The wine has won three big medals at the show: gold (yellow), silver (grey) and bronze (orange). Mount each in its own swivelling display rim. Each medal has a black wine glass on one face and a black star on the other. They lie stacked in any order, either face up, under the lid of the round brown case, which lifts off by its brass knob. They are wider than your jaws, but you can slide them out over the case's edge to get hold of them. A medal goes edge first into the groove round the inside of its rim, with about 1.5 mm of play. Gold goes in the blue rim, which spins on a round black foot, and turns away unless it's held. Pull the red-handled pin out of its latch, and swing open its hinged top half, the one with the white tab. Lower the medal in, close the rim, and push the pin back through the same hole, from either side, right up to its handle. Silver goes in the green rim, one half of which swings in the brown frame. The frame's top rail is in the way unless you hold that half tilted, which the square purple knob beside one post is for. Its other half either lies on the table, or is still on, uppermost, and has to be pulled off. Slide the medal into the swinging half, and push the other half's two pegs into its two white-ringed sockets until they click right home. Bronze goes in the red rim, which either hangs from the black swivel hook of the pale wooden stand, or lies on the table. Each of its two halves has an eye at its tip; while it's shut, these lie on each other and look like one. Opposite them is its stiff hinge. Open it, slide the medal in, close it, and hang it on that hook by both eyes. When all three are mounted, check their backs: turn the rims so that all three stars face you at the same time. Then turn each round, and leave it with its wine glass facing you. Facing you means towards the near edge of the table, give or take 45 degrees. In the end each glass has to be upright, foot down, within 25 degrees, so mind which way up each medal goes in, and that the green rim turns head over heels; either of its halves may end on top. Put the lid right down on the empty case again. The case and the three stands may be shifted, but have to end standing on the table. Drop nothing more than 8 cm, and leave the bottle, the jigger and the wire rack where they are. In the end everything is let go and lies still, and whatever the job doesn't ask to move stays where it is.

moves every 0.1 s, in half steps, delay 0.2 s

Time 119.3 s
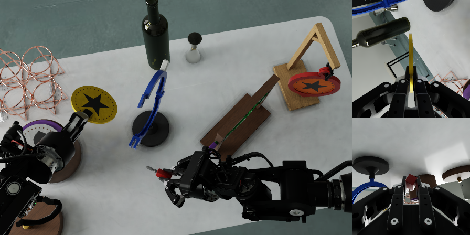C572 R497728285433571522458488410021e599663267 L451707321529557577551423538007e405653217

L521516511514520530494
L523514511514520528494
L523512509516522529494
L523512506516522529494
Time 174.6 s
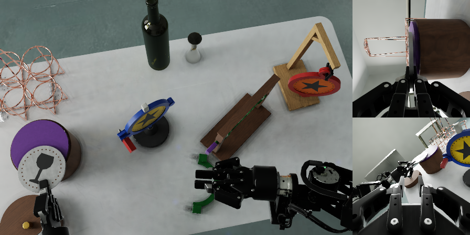C572 R516698278401509506510562578029e626659250 L421723280469511595497401510007e436684165

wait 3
R495488503485500504507 L506474489
R489474508471502508507 L509450477500502500494
R486466510469502507505 L530448478498516502494
R487466506469500507500 L548454487497528504494
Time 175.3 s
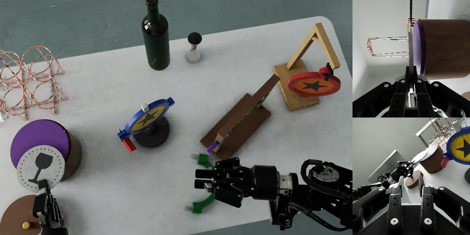C572 R516697279400508506510568572033e626659250 L422719279469510595497400509007e435682164

R491476505479500507500 L542468492497524504494
R493476505479502507500 L545474497498526502494
R493472505471502508500 L559474501498532502494
R493478503479500505500e501512490 L540480500500524502494
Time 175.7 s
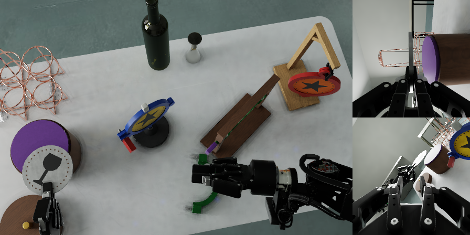C572 R514691281400504506507582557035e625659251 L430710277484510598500400510007e430675159

R495478507479500505500e501516490 L542482500502524502494
R495476505469500507500 L557476500502530502494e479480505
R496482501479500507500 L542480500502522502494
R491480505481500505500 L540478502502522502494
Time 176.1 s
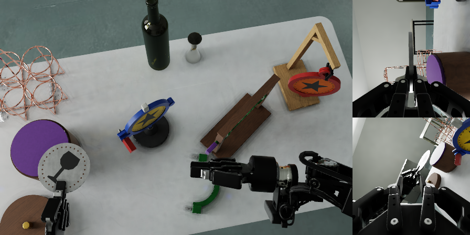C572 R513686282400501506504592540035e625660250 L440705278504509600502400509007e424670160

R487472506471498508500 L556474502504532503494
R487476504481498507500e495518495 L542478502504524503494
R494492501e498520490 L540478502506522503494
R498504498 L559472501508530501494
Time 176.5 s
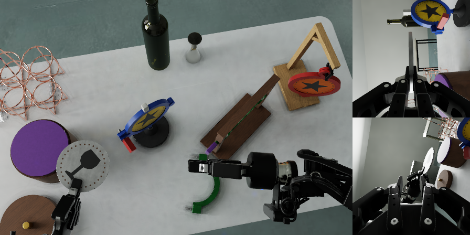C572 R511681283400498506499597524035e625660250 L450700278522507597505400506007e420667162

R500504498 L542478502506522501494
L540478502506522503494
L557472500508530501494
L542478502506522501494
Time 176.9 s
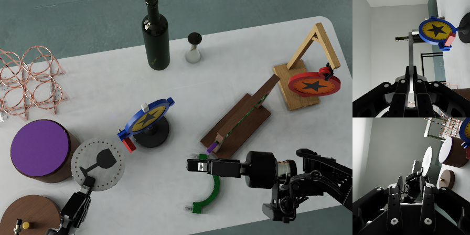C572 R511680283400497506498597522035e625662249 L459695279538503593506400501007e417666165

Re499514492 L540478504508520501494
Re499514490 L555472500510528499494e496518528
L540476502508520499494e501516518
L538474506510520499494
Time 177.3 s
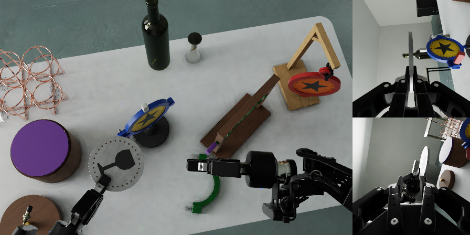C572 R511680283400497506498597523035e625663249 L469690279554498584506400494007e414667170

L554470502512528500494
L538476504510518499494
L530480502509514497494
L536480501509518497494
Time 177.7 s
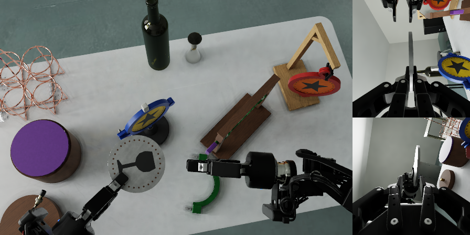C572 R511680283400497506498597522035e625664248 L479684279567492573504401486007e414670176

R482498501496500499500 L524484502506512499494
R469496502 L506494503e510514501
R465490501495498503500 Le513514492
R474492500e481518505
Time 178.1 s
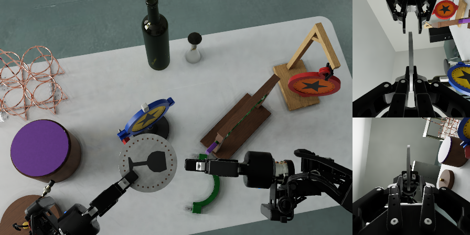C572 R509681284400498507499598521035e624664249 L484680280574488567502402481007e414672180

R478496501e485516504 L500504500
R482498499 L500504500
R484498500
R484496502
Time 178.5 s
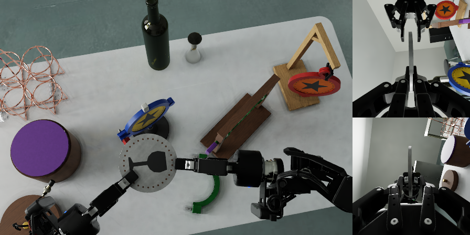C572 R504680284400497506498598519035e620667250 L484680280574488567502402481007e415673180

R484498502
R486498500
R490498501 Le511510494
R496498501 Le511510496
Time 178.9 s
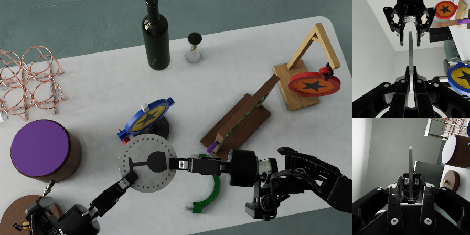C572 R501680284400497506498598519035e618669251 L484681280574488567502402481007e415674179

hold
hold
hold
R496498499500500498464
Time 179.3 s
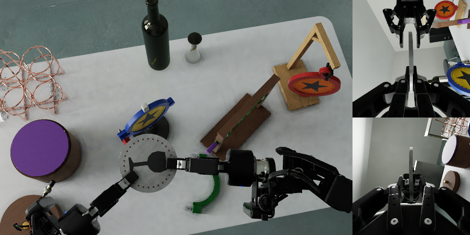C572 R500680284400497506498598519035e618669252 L484681280574489567502402481007e416675179

R494500499500498498464
R494498497500498500477
R498500498500500500493
R498500498500500500493
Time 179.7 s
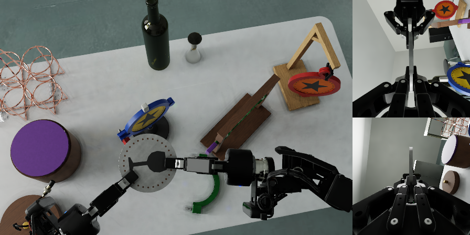C572 R500680284400497505498598519007e617669252 L484681280574489567502402481007e416675179

R498500498500500500493
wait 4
L502500500500500500540
L502500500500500500540
L500500500500500500539
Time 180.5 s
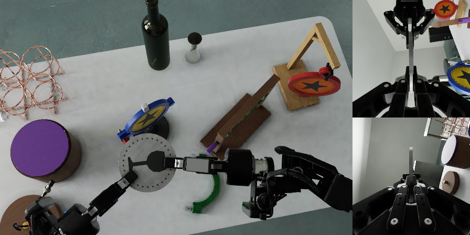C572 R499680284400497506499598519007e617669252 L484681280573488567502402481011e416675179

L500502500500500500519
L500502500500500500507
hold
hold
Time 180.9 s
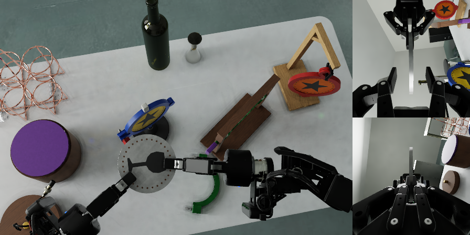C572 R499680284400497506499598519007e617669252 L484681280574489567502402481053e416675179

hold
L480502483
L461506464
L467530465
L484546471493498503500
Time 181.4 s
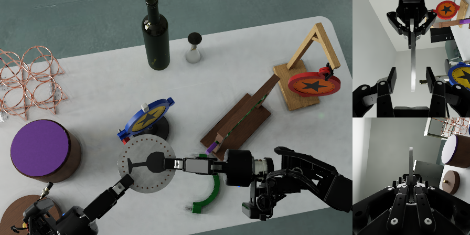C572 R499680284400497506499598519007e617669252 L482680277574487566501402480053e416674177

R514504504515500494493 L494530485e519510479
R525510508530500486493 L499510496e520516485
R535510511537502485493
R535508509537500485493
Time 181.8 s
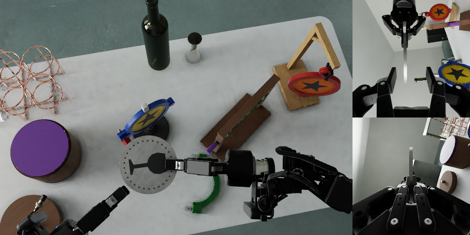C572 R501681284400500505501597526007e618668252 L478686273573490567502402482053e417672172

R537512508537498483493
R539510508537498483493
R539512508537498485493 Le517514492
R540512506537498485493 Le520516491
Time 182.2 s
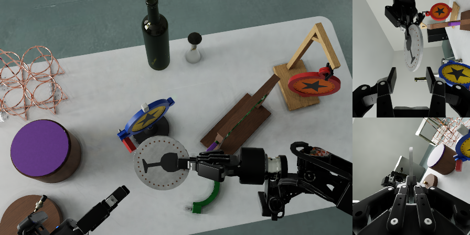C572 R507683285401510505511585551007e623662251 L478686273573489567502402482053e418673172

R542514504537496483493
R544512503537494485493
R544514505535494485493
R544516505535496485493
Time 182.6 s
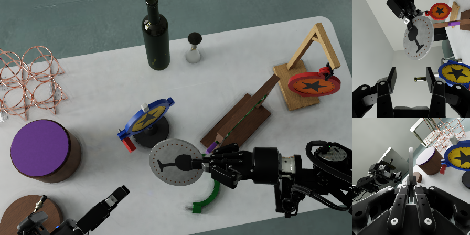C572 R515686285402519506517567572007e628657249 L478686273573490568502402482053e420675171

R538512504530496486493 L521518511e530532502
R534510501524496487493 L541536522498498502500e544550515
R532510501524496489493 L552538532
R520506503515498494493 L533520521
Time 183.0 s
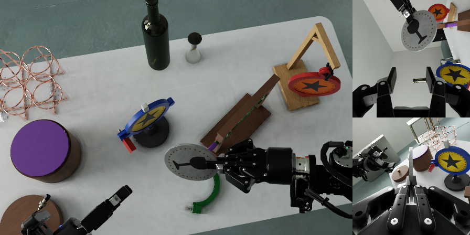C572 R523689286404527508520547586007e631652246 L481689274573491567504402483053e423678171

R520508501513496494493 L533522521498498498500
R526510502519494493493 L545534527496498501500
R532512505524496489493 L554540530496498499500
R522508503513498494493 L533520521
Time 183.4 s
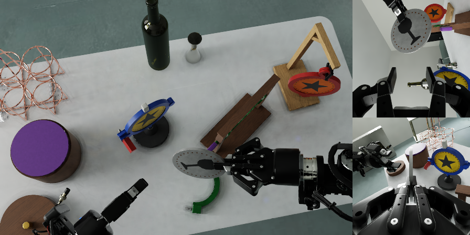C572 R527690286405530508519533592007e633649244 L489696278572493569504401485053e429685175

R522508501513498494493 L534524519498498500500
R526510502520496491493 L543536525496498501500
R532512503522496489493 L554542528
R522508503513498494493 L535522521
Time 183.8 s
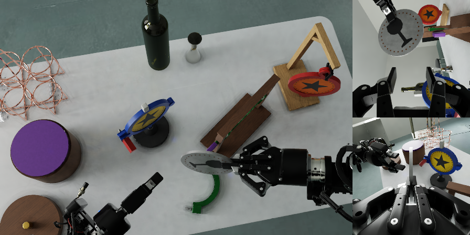C572 R531692286406534510517520596007e635647242 L497703283572495570505401487053e435690180

R522508503513496494493 L535522521498498498500
R526510502519494493493 L543536525496496499500
R532512505524496491493 L555542526e524516542
R522510503513498494493e504476499 L536524519e505506535
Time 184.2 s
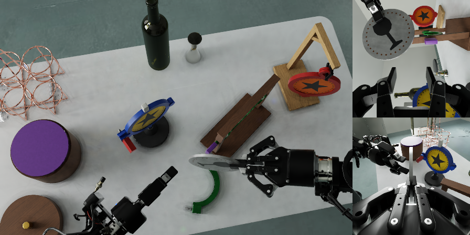C572 R536694286408537511514506599007e636644241 L505710287571496571505401489053e440694185

R522508503513498494493e502476500 L533524521498500502500
R527504510522496491493 L545534527
R531508511524496489493 L558538529496498501500
R521506507515498494493 L537520520e511504538
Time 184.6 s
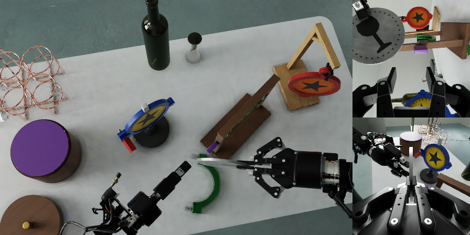C572 R540696286409540513511493599007e637641239 L513717291570498571506401491053e444696192

R525510506517496492493 L535508525e503500545
R531514509524494489493 L531508535
R531512509520496491493 L533502533
R529510508522496491493 L532496527
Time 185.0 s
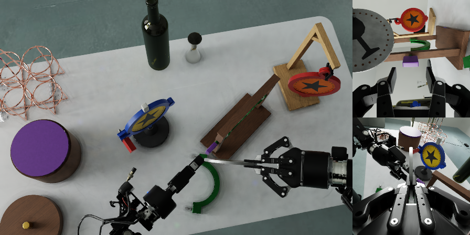C572 R545697288411543515506478597007e638639238 L521722296569500572507400494053e448697200

R529512510524496489493 L527496524e504496539
R529510510520498491493 L525496520e498494540
R519506507511498494493e500484500 L514496514
R517506507511498496493e500486502 L503498507
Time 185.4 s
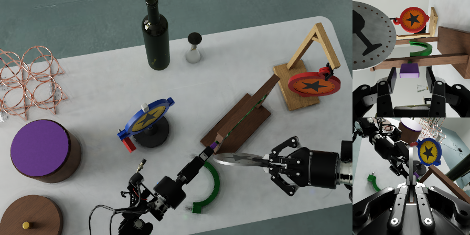C572 R550699289413546519500462592007e639637236 L527722302569500572506400494053e451697206

R514500512515498496493 L504498503
R516502513513498494493
R515506508511498494493 Le486494514
R515504508513498496493 Le483492518
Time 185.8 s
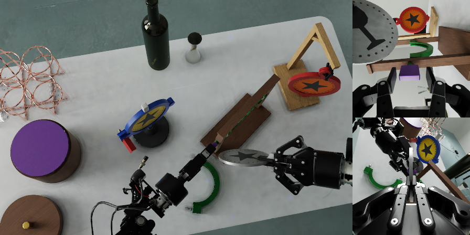C572 R553701290414547521497454589007e639635236 L528722303569500572507400493053e451696209

R515504506511498496493
R511504506505500497493
R505502505
hold
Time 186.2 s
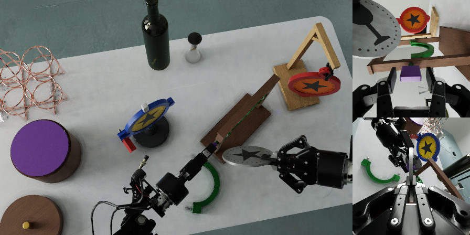C572 R555702291416548523493448585007e639635235 L528722303569499572507400493053e449696211

hold
hold
hold
hold
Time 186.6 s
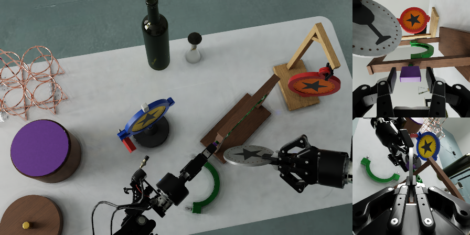C572 R556702291416549523493448585007e639635235 L528722303569499572506400493053e449695211

hold
R515506508515498494493 L500500500500500500460
R528512518532494489493 L500500500500500500460
R535516523535494485493 L500500500500500500460
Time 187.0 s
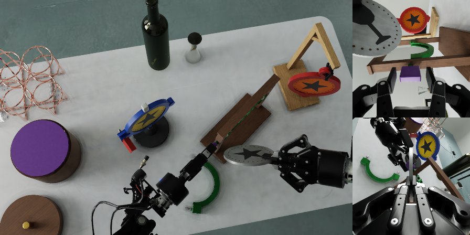C572 R556702292416549524492446584007e639635235 L528722303569499572506400493048e449695212

R532514527535494485493 L500502500498500500467
R530514531535494485493 L500502500498500500467
R528516532535494485493 L498502500500500500467e488494512
R519516537535494485493 L498502500526500528490e480488523
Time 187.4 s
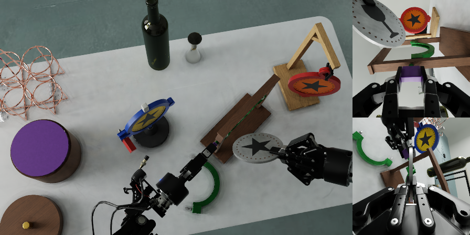C572 R562705297420550532482428567007e639635234 L528721303569499572506400493033e449695212

R514516543535494485493 L500502500552500556490
R504516543530494486493 L500502500551500554490
R496516538524496489493 L500502500540500542490
R491512531517498492493 L500502500531500535490
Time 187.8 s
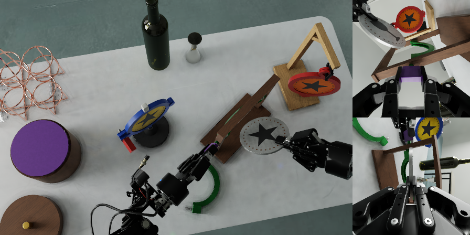C572 R567708305424550541470416546007e639638235 L528721303569499572529409470033e446694215

R492508523513498494493 L500502500522500526490e487488520
R489504517507498497493 L498502500519502521490e489488521
R488504514 L498502500521502521490
R488504514 L500502500519500521490
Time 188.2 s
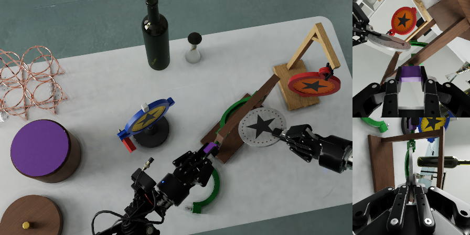C572 R566711310426550545464414536007e638642237 L528721303569499572549427452033e444692219

R488504512 L500502500517500519490
R488504512 L500502500517500519490
R488504512 L500502500517500519490
R492502511 L500502500512500514490
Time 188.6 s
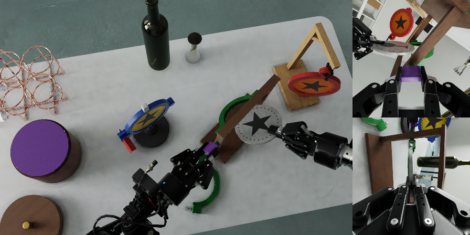C572 R564712312426550545464414535007e637644239 L528721303570499572558442443033e443691221

R495500507 L500502500505500507490
R497498504
hold
hold
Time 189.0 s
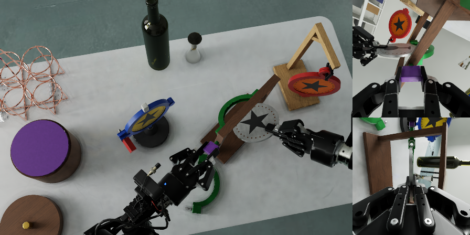C572 R563713313426550545464414535007e636645240 L529721303570499572562451439033e443690222

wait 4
R497500504
R495502505496502497493
R491502505
R489500504496500499493
R489504506
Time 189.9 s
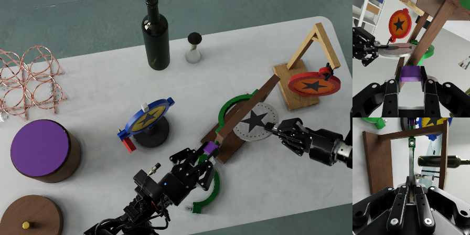C572 R562713314427551545463415537007e636645241 L529721303570499572562451439033e443690222

R489506508
R489506508
R491508509
R491508509
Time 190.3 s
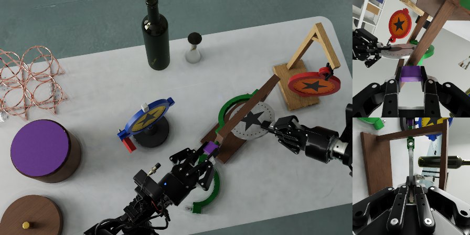C572 R560714315427552544463415538007e635646243 L529721303570499572562451439033e443690222

R491508507
R491508507
R491508509
R493508505
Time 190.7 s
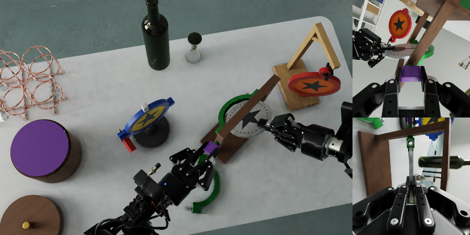C572 R558715317427552544463415538007e633648244 L529721303570499572562451439033e443690222

R491508505
R491508507
R491508507
R495504503
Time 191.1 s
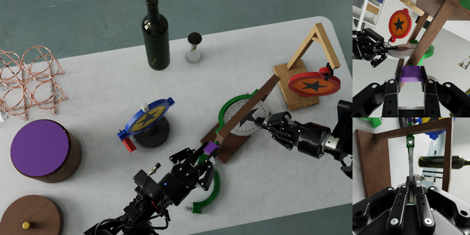C572 R557717318427552544463415538007e632650245 L529721303570499572562451439033e443690222

hold
hold
hold
R500502498500500500530
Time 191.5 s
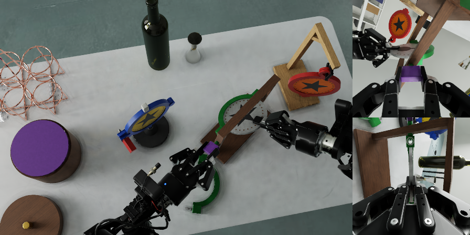C572 R556717319427552544463415538007e632651246 L529721303570499572562451439033e443690222

R500502498500500500530
R500502498500500500523
R500502498500500500506
hold
hold
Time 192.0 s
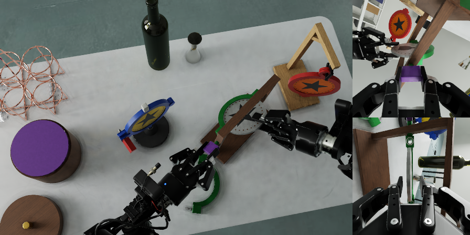C572 R556717319427551545463415538035e632650246 L529721303570499572562451439033e443690222

hold
R518488489
R535476479
R540472463504496499500
R531474452509490497500
R500490443512484498500
